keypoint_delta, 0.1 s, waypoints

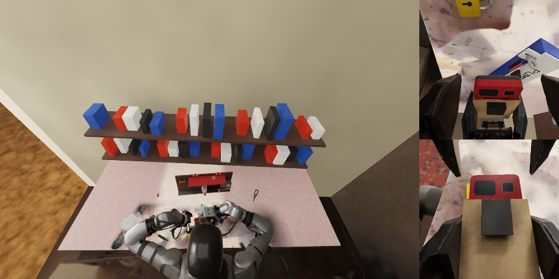R -5 929 281, -73 66 -17, -21 3 98, 54. L -64 926 269, 49 87 10, -24 3 97, 71. Camera 1021, 2 72 70, 100 -3 0

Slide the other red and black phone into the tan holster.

R500500500498500512502499489 L495498498502499507503500497
